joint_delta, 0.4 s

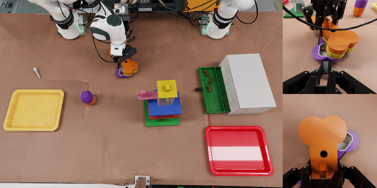R joints 10 18 43 -141 -28 153 39, 260 -126 50, 2 1 -100, 62 -79 1, 61. L joints -77 50 -23 -90 71 105 -137, 113 -131 43, 74 1 -67, 2 -100 0, 17. Camera 874 25 1039, -35 -3 -93, -1 100 -2

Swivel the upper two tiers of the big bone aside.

R465521532517476470287460 L500502501499499498501483
